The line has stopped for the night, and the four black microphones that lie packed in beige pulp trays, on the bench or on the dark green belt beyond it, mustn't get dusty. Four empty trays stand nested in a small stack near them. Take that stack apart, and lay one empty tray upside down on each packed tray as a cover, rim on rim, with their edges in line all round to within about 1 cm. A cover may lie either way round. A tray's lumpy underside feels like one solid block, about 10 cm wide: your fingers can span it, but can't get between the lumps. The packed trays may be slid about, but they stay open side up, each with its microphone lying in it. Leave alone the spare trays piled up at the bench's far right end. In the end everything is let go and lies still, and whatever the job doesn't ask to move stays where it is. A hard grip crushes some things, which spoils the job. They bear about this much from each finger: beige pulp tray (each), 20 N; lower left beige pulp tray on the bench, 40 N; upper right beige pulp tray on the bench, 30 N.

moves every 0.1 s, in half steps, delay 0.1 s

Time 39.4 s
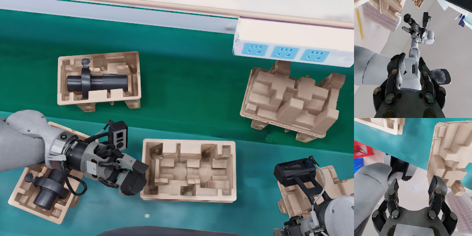C571 R556698258481598498596519522079e626642208 L486683281595492468512418556031e395622272

R420488499492496507488
R444492499493496505488
R446486506493498505488
R439480515493502505488
R428476520494500507488
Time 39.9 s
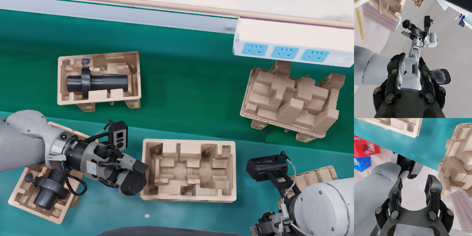C571 R541695259476597491595525520058e622644222 L486683281595492468512418556031e395622272

R449484514495498504488
R456484526496500501488
R457480543496504500488e466472567
R450476552496506500488e460442572
R469484536497502499491
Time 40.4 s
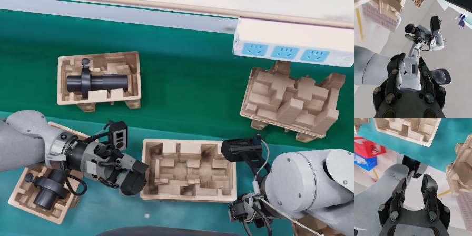C571 R528690266473595487594529515038e615640237 L486683281595492468512418556031e395622272

R492504544501504491495
R498522559501510487500
R497526568502512484500e463440543
R509540556504510483500
R518554546506510483500
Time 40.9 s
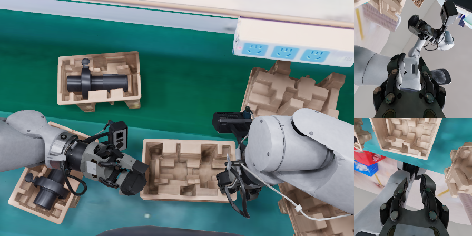C571 R528694280481598490598520508033e608629247 L486683281595492468512418556031e395622272

R518564536506510483500e471462524
R513542523503506486500
R516544519503504486500
R516552519504506488500
R517556515504506488500
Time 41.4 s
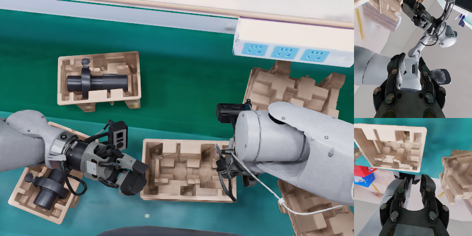C571 R532709287493600496600507501033e602624252 L486683281595492468512418556031e395622272

R513544512503506490500
R510532509502504493500
R507526506502502493500
R503524503e483488511
R505522502
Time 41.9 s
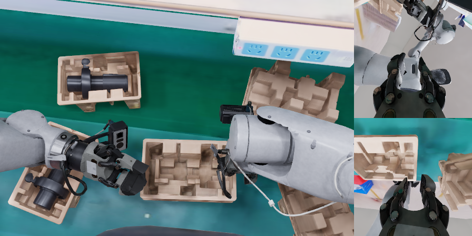C571 R533715289497600497600503498033e598622254 L486683281595492468512418556031e395622272

R506518504501500497500
R503516503501500497500
R502516499500500496500e480480510
R503518501e477474511
R506514504
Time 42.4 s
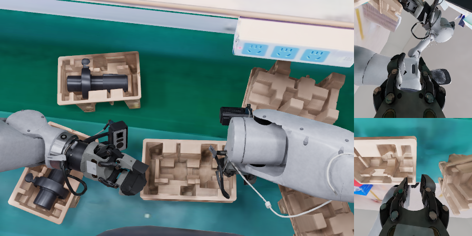C571 R534719289499600498600501497033e596621256 L486683281595492468512418556031e395622272

R503508503
hold
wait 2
R499516498
R499528498
R500532496
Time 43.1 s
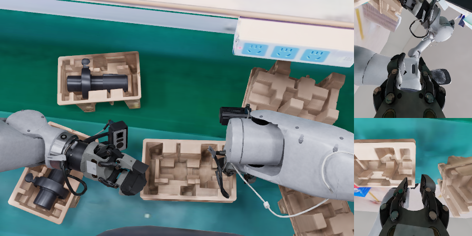C571 R534722290499600498600501497033e594620257 L486683281595492468512418556031e395622272

R499526498e480490510
R499520498e477480511
R505514502
R503512501
R500514500
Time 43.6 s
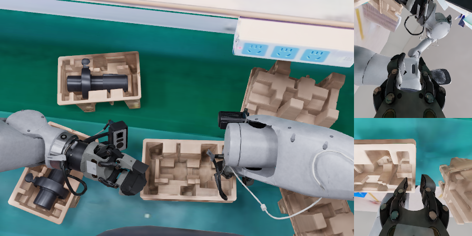C571 R534727290500600498600500497033e591619259 L486683281595492468512418556031e395622272

R499516498e478484509
R499514498e473476508
R505504502
hold
hold
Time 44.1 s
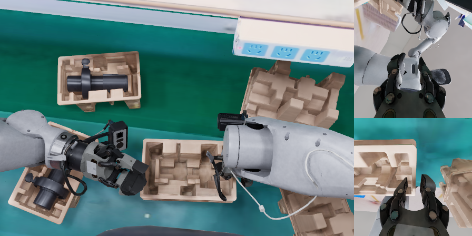C571 R534729289500600498600500497033e588617260 L486683281595492468512418556031e395622272

hold
hold
R500500500500500500494 L496496500504498500540
R500500500500500500494 L493492498506496500540
R500500500500500500488 L484482502514490497540
R500500500500500500488e480478504 L475476503519488495540
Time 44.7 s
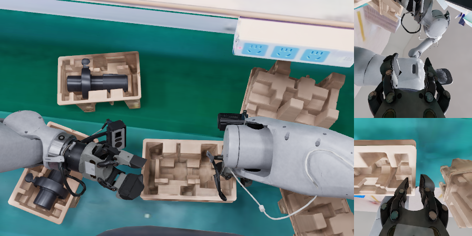C571 R534729289500600498600500497025e587617260 L485682281595493471509415551074e392620270

R500500500500500500488e475472503 L471472503521486494540
R504498505501500497490 L473472502522486496534
R500500500500500500492 L473472502522486496518
R499500498500500500495 L473470502521486494507e451496446
Re477478503 L473472502521486494500e447504441
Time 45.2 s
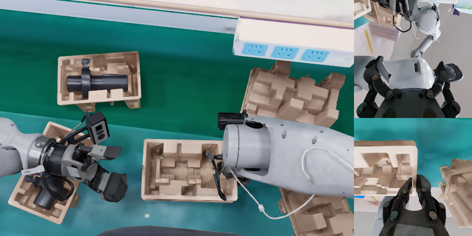C571 R534729290500600498600500497010e585613260 L478675281598494481500405533120e382616260

Re475474503 L474470504523484493500
R500492496 L476468505523484493500
R500482494 L474472504521486494500
R499460498 L474474504523486493500e456522433
R499440503 L475474503523486493500e455532425
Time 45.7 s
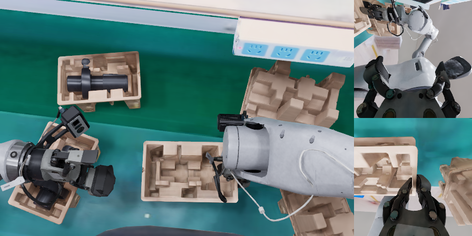C571 R534724288500600497600500498010e583607258 L471668281599491492492401512120e373618246

R500426504e493436472 L480476504519486493500
R500422504e492432469 L484480504516490496500
R502420506 L486482501516490496500
R500446506 L490488502509492496500
R495456498502506510500 L488486503511492496500
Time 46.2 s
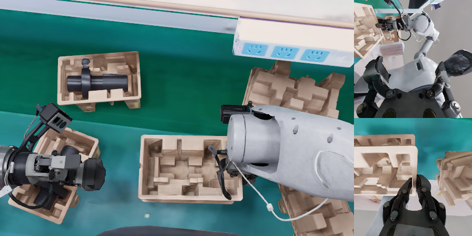C571 R534709289500600498600500498010e585598253 L468665282599488498488401500120e367624234

R493456483497508520500 L484482502519488495500
R490466476497510531500e555486455 L480480504523484493500e483540436
R487480473498514538500e566504455 L480480504523486493500
R491490467494516539500 L483480505521486494500
R490490470494514539500 L484482504521484494500
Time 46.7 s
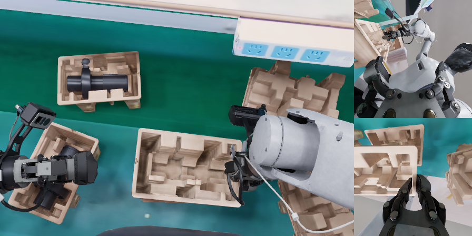C571 R531703282475597495596525490010e597598244 L464661282599484506485403480120e364631223

R487488473494514539500 L486482503523484493500e497538449
R486488475495516541500 L489482504524486495500e500542451
R485486478495516541500 L493480505523486493500
R484486481492516540500 L493482505523486493500
R481484484492514540500e548554459 L495486504521486494500
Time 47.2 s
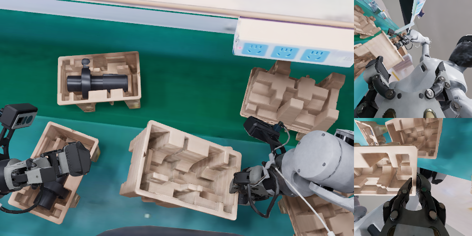C571 R527700276441581496579557478010e613608232 L462656283596476515485411457120e365641211

R480482488492514540500e542556460 L498486505521486494500e514564454
R477478492493514542500 L501486504521486494500e522582446
R476476492492516540500 L503482507523484493500
R472474494492516540500 L507484508523484493500
R470472495490514540500 L509486507523486493500e538580466
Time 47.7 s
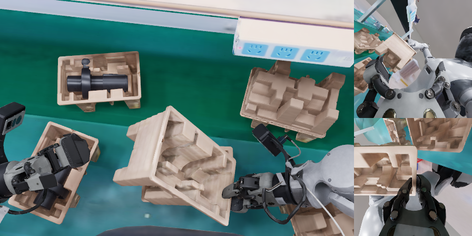C571 R522695273419559499556577468010e620619225 L462654284593470521488420441120e369654203

R468470495490512540500 L513486506523486493500e548590464
R464468497492514540500 L514482509523484493500
R461466494491514538500 L516482509523484493500
R458464491489512539500 L518484508523486493500
R455462490489512539500e500536506 L521486509522486491500e567578484
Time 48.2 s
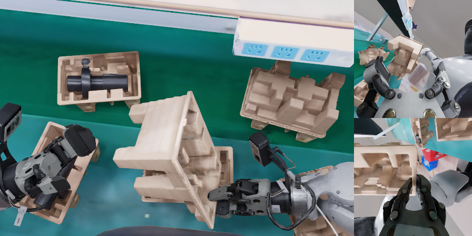C571 R512685271403525505521588458010e622627223 L467651286588461526494436423120e380672197

R454464488489512537500e499536509 L523486508520486492500e574576486
R469476493492508524500 L514488507513490495500
R474482493495506519500 L510490504509494496500
R473478496495506521500 L512494504509494496500
R471480492493506520500 L514494503509494496500e543532496
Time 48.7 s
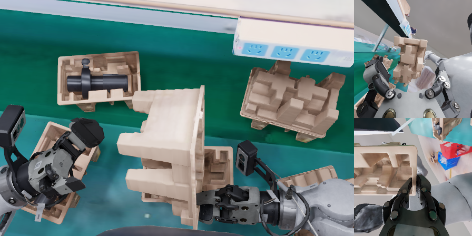C571 R505680269401506510501589454010e622632225 L470650287585456527498445417120e390682196

R476484494493506516500 L512494504507494497500e540528497
R483486496496504510500 L508494503506496498500
R487488499497504508500 L505494502
R487490501497504508500 L504496500
R487490501497504508500 L506498500502498499500e520512496
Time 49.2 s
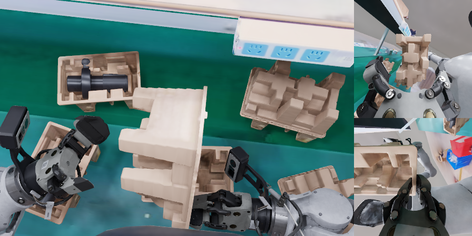C571 R501677267401497512491587451010e621635227 L472649287584454528500448414120e397687195

R487492501497504508500 L506498500e525514497
R487490501497504510500 L505498502
R487492501497504508500 L503498503504498499500
R493494503496502506500
R495496504
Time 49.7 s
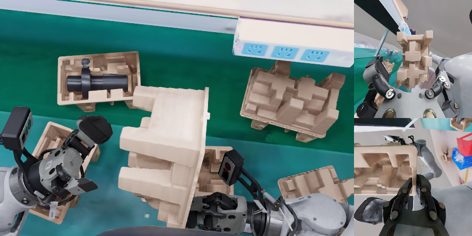C571 R499675266401492513486586450010e620636229 L474649288584453527500450413120e399688195

R498498507
R498500507
R498500507
R498498507
hold
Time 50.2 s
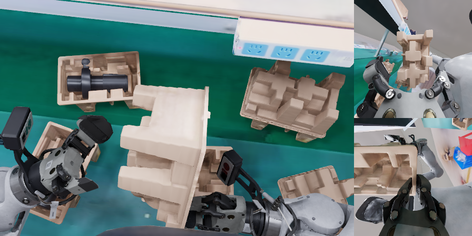C571 R499675266401491513485585450010e620636229 L474649288584453528500450413120e400689195

hold
hold
hold
L517500495
L530502495
L532500494
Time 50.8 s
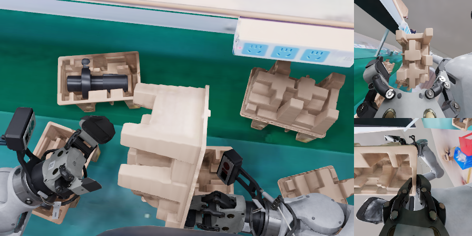C571 R499675267401491514485585450010e620636230 L477649287584453528500450413120e401689195

L526500494
L521498494
L516498496
L514498497
L512500497
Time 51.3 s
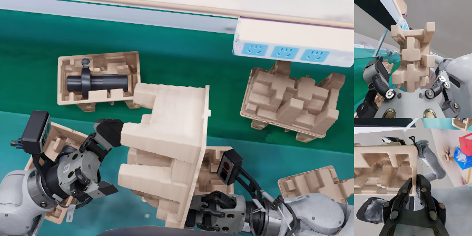C571 R499675267401491514485585450010e620636230 L481650286584453528500450413120e406692194

L512500497
L512500497
L510498498
L506498500
hold
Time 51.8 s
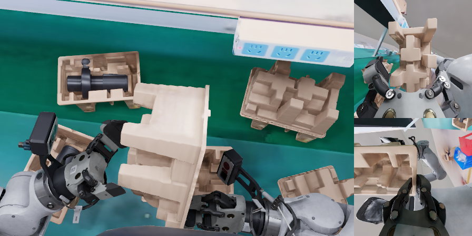C571 R499675267401491514485585450010e620636230 L484650286584453528500450413120e408692194

hold
hold
L500498500498498501494
L500498500498500501494
L499500498500500500488
L499502498500500500488
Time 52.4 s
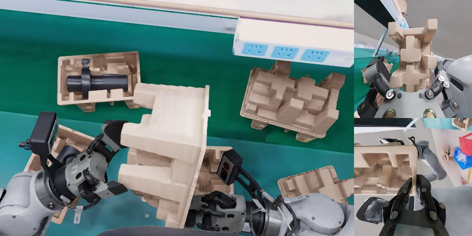C571 R499675267401491514485585450010e620636230 L484650286583453528500449414113e408692194

L499500498500500500488
L499500498500500500488
L499500498500500500494
L501500497500500500494
L501500497500500500494
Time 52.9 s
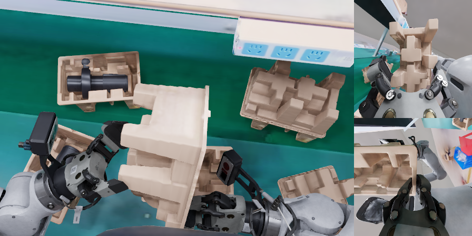C571 R499675267401491514485585450010e620636230 L484650286583453529501449414109e408692194

L502498499500500500504
L502500499
L502500499
R501500502502500499523
R501500502502500499523
R499500498500500500517
R499500496
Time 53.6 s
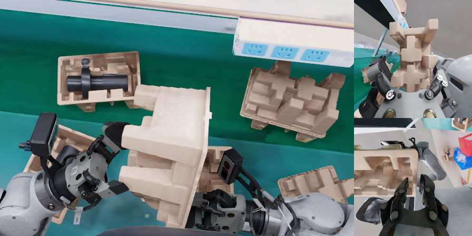C571 R499675267401491514485585450031e620636229 L484649285584453528501450414109e408692194

R499500496
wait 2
R526502494
R550506491
R559518502504500488500 L503510514504500505500
R555528513508498476500 L507520529510498509500
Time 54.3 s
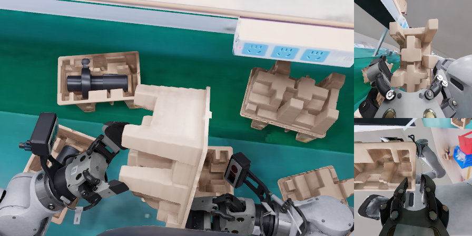C571 R505677265401494512489586450032e622635224 L484650287584454528501450413109e408693196

R536526520511496472500 L512530547517498515500
R522524523511496472500 L516534556518498519500
R514518518508496477500e503494492 L513528549515498516500
R513520516508496477500e502496493 L511528549517498515500
R514524518509496475500 L509534556518498519500
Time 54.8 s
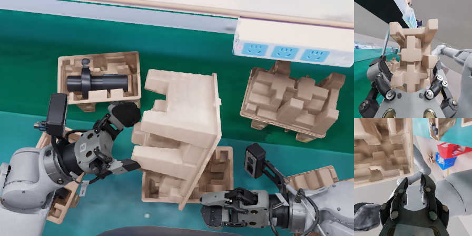C571 R511683268402516508511589457032e624632219 L487659298589462524509464407109e410696208

R513520516509496479500 L506530554515498516500e493498559
R511518517509496479500 L504528552515498516500e485492560
R513524516509494475500 L501538556517498521500
R510520515508494477500 L499532552514498518500
R510518515508496477500 L493530554512500519500
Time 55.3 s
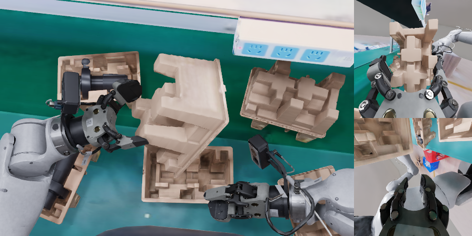C571 R515690272407537505533587464032e623629221 L488668313594475522517479404109e407693225

R513524516509494473500 L492536557513502523500e423446578
R512520515508494477500 L489536554513500523500
R513520516508494477500 L486538551511500523500
R515524516507494474500 L480538553510500524500
R512522515506496476500 L479532549509500522500e459442559
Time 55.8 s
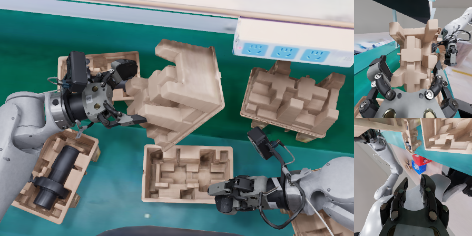C571 R518696275416555503551581471032e622625224 L485677325597489520519491402109e398684238

R513522516508494476500e492494518 L476532548510502524500e463436560
R516528518509494473500e489492522 L471538552509502529500
R510522515507494480500 L472530548505500524500
R511524513506494476500 L470528544505502524500e481438549
R517532517505494470500 L463534547505502528500e481424555
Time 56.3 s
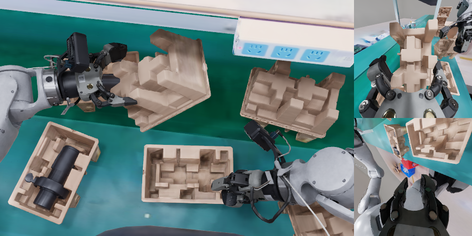C571 R521702278429571503568569478032e619622230 L480685336598507518518500402109e391670251

R512522515506494476500 L465526542505500524500
R514526514506494476500 L465526537504502526500
R520534518505494470500 L460534540502502532500
R513524512505494479500 L464520534503500523500
R512524515504494477500 L462518530503500523500
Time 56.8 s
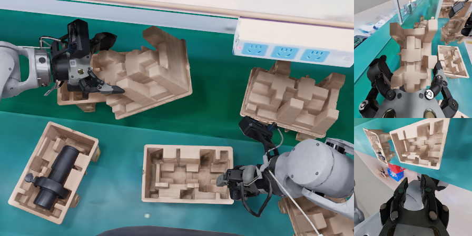C571 R525709282446584504583554485032e613618238 L471693346594528518517507402109e390655262

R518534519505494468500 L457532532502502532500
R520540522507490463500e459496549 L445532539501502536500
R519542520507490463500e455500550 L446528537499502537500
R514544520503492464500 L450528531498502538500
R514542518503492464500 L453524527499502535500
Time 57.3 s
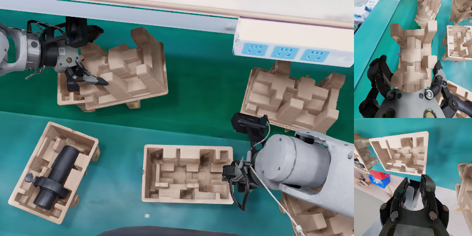C571 R531719287474596505596527491032e605616247 L460701353583554516512510401109e394642270

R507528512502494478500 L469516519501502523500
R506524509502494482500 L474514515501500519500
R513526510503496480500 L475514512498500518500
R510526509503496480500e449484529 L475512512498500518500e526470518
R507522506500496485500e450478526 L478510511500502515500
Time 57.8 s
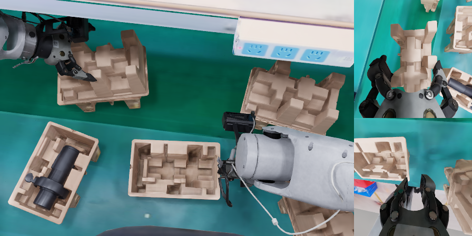C571 R533726289493600506600507496032e594615256 L453706357571569514509511401108e399633275

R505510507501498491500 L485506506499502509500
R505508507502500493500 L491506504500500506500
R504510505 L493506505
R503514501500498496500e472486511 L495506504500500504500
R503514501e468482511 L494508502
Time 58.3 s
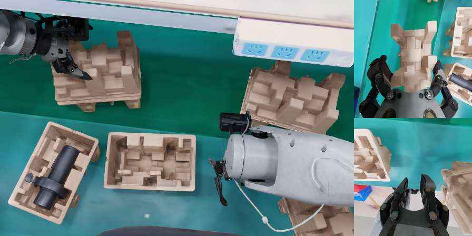C571 R534729290497600507600504497032e588613259 L451707358568572514508512401108e403630277

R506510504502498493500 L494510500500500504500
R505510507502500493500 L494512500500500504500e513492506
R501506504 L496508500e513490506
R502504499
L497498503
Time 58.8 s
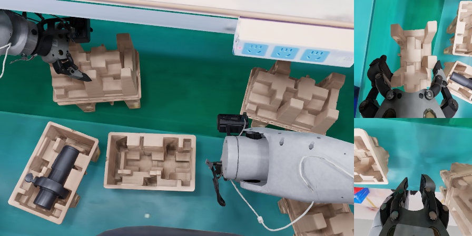C571 R534730291500600508600500498032e584612260 L450709358566574514507512401108e405630278

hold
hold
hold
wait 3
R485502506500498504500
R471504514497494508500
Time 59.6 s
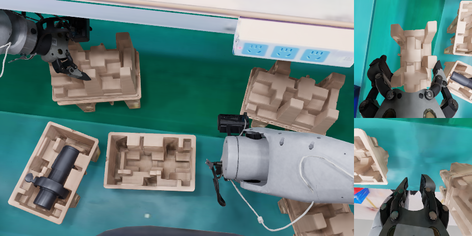C571 R534731291499600507600501498032e583613261 L450709358566574514508512401108e405630278

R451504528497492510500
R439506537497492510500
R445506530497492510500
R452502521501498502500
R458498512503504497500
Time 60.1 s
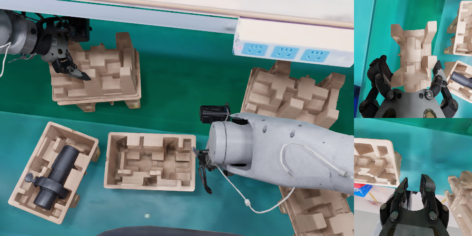C571 R523732297493600504600507502032e576616264 L450709358566574514508512401108e405630278

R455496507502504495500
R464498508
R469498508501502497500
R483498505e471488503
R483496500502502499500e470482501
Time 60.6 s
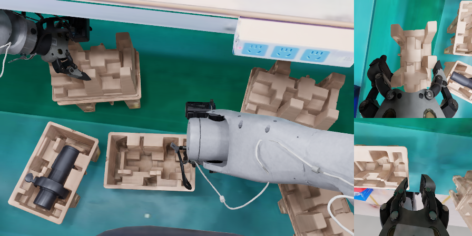C571 R514732298496600505600504498032e569617266 L450709358566574514508512401108e405630278

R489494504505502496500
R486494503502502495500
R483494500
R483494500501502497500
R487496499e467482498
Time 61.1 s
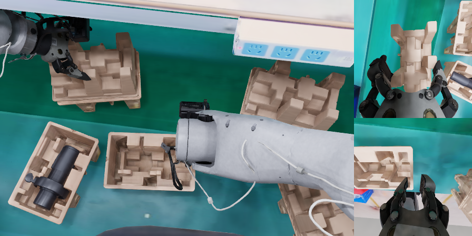C571 R512731298500600506600500496032e564615267 L450709358566574514508512401108e405630278

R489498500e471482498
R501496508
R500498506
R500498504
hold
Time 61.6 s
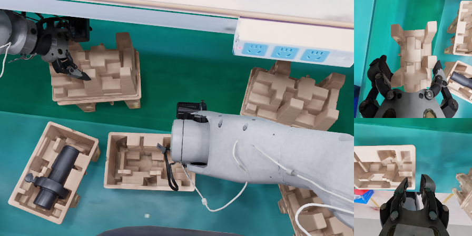C571 R511731298500600507600500496032e561614267 L450709358566574514508512401108e405630278

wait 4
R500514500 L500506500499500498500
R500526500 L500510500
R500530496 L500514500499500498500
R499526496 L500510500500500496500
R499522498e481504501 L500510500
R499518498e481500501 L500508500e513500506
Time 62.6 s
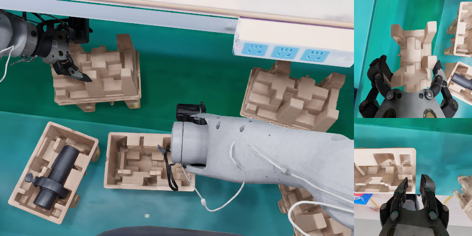C571 R511737298500600506600501496032e559617268 L450712358569572514508511401108e406632279

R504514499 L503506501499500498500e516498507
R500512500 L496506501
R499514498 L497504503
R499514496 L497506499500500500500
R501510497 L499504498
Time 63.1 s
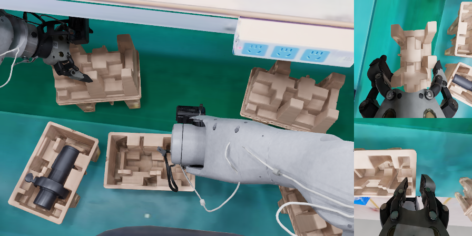C571 R511739298500600507600500496032e557617268 L450713358569571513508511401108e408633279

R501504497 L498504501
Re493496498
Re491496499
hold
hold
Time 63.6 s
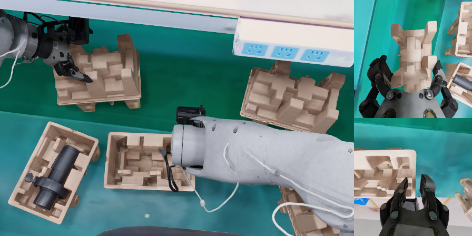C571 R511740298500600507600500496032e556617268 L450713359569571514508511401108e408633279

hold
R499500498500500500494 L499500498500500500514
R499500498500500500494 L501500497502500499513
R499500498500500500488 L499470498502500499510
R498500501500500500488 L497436503
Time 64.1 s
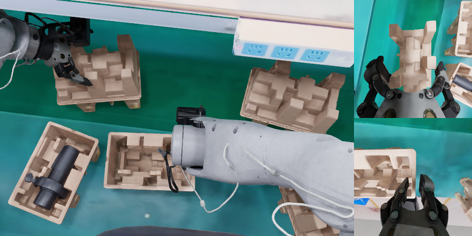C571 R511740298500600507600500496022e556617268 L450710358569571513508511401120e406631279

R498500501500500500488 L498442501504500494500
R500500500500500500490 L499472492503500490500
R500500500500500500492 L492490475499498486500e478486489
L492484469498496479500e470486484
L485482461495496476500
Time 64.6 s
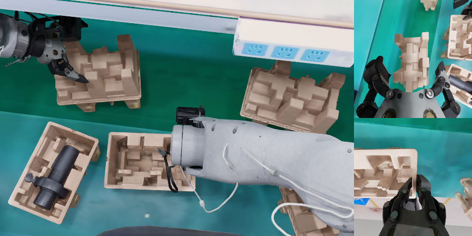C571 R511740298500600507600500496010e556617268 L450703354576563514510510401120e401626276

L485480461496496474500
R500478500 L486480460497496475500
R500456500 L490478459497496475500
R501444504499502513500 L491474461496498474500
R502446506496502523500 L491474461498496473500
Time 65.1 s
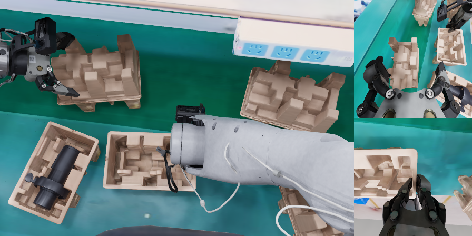C571 R510733298497600506600503497010e560614267 L447698344588545514514504401120e391626270

R509458507495504530500 L490476459496496474500
R507468506493504537500 L491476454496496474500e473494476
R512472502491504538500 L491472456496496474500e475492475
R514472503492504535500 L490472452495496476500
R510468503493504537500 L491470454497496475500
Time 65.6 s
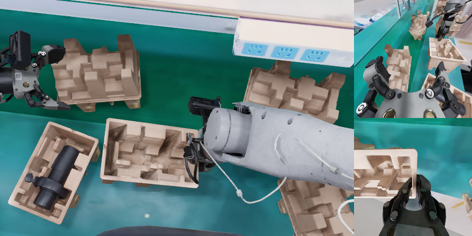C571 R511725298467594500594533494010e576611263 L445691333596524516517497402120e384626263

R507466502491504538500 L494466453496496474500
R504466500491504536500 L496466452496496474500
R501464502492504535500 L498464451496496474500
R496460500493504537500e561534476 L500462451496496474500
R491456499494504539500e560538476 L503460447498496473500
